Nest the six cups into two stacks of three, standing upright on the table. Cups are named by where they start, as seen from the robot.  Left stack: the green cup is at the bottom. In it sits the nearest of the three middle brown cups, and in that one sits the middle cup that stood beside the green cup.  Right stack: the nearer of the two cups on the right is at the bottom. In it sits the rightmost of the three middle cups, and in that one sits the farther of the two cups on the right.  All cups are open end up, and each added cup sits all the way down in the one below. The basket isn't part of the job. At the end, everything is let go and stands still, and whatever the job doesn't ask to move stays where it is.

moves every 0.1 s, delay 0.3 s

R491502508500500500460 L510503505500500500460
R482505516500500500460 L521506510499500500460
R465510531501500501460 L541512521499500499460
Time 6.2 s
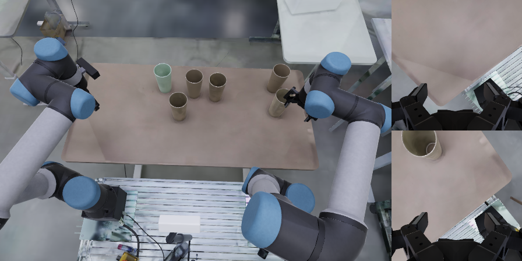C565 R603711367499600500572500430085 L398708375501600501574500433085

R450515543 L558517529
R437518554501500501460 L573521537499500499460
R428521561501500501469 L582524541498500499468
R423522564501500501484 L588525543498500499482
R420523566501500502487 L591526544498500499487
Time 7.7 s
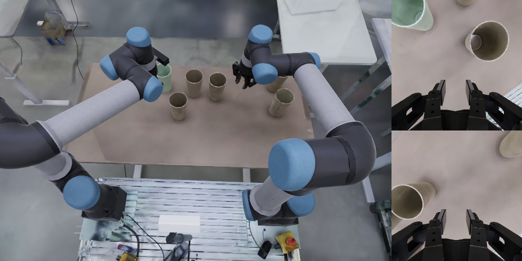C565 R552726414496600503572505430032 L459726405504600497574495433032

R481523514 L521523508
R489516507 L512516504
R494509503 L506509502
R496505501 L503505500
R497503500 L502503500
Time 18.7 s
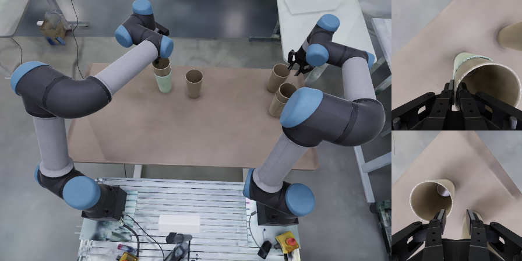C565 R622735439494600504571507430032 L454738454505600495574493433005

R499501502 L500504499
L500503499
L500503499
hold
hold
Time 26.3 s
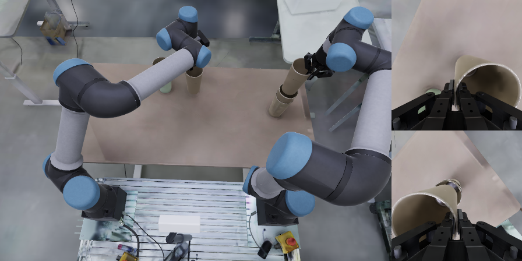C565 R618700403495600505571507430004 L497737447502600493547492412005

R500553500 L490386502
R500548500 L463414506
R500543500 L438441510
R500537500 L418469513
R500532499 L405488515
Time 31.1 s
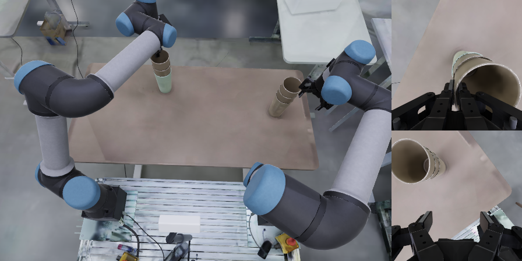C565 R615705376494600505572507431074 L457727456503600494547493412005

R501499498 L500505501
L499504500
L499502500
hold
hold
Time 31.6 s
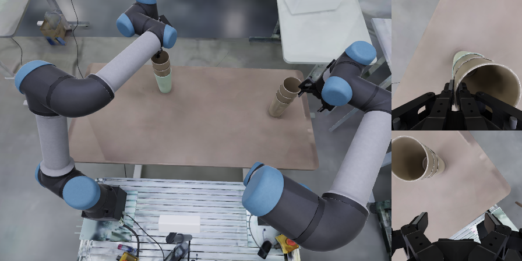C565 R615705375494600504572507431085 L457728456503600494547493412005

hold
L499500500500500500527
L499499500500500500527
L499485500500500500527
L498472501500500500527
L495448496500500500521
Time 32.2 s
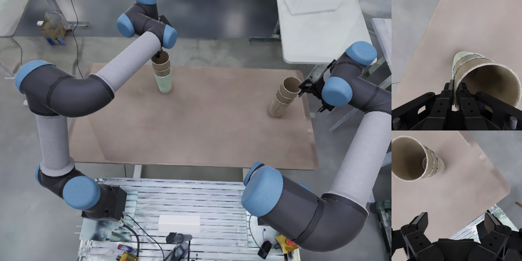C565 R615705375494600504572507431085 L457729456503600494547493412005

L492427491500500500508
L485427468
L478432446
L476449435501500499540
L475463429501500499540
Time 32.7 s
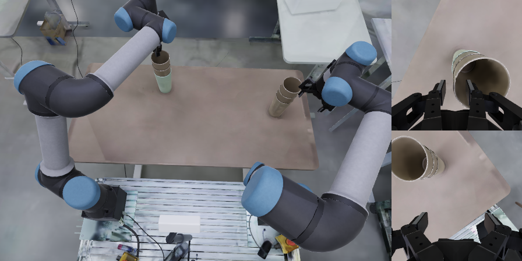C565 R615705375495600505572507431085 L456720455503600493547492412032

L479476438501500499540
L484483448501500499540
L490488465501500499540
L495491478501500499532
L498493487501500500518
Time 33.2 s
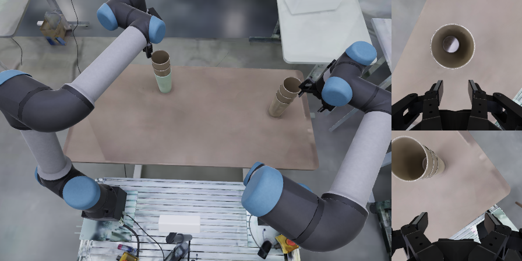C565 R615705375494600505572507431085 L448707439503600493547492412046

L500494493501500500513
L501494496501500500509
L501495497
L501495498
L500496498
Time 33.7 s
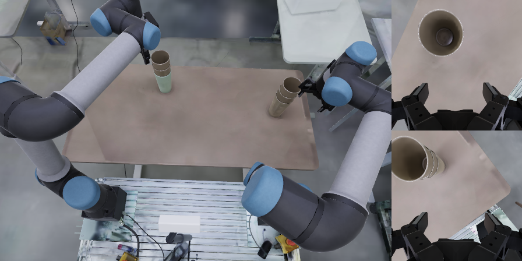C565 R615705375494600504572507431085 L446705432503600493547493412083

L500498499
hold
hold
hold
hold
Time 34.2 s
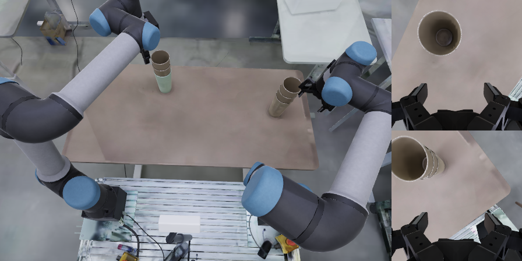C565 R615705375494600504572507431085 L446704431503600494547493412085

hold
hold
hold
hold
hold
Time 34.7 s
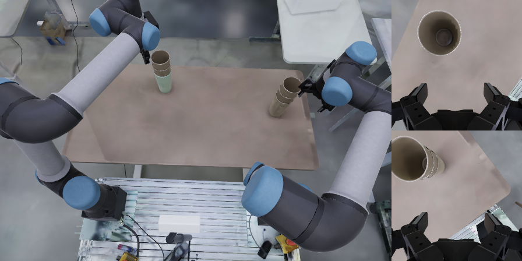C565 R615705375494600504572507431085 L446704431503600494547493412085

hold
hold
hold
hold
hold
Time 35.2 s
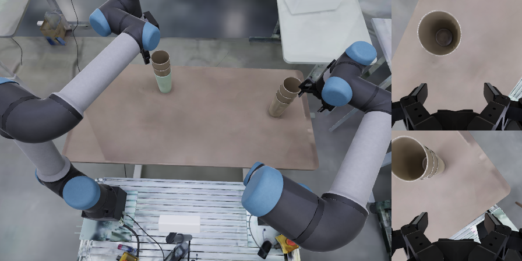C565 R615705375494600504572507431085 L446704431503600494547493412085

done
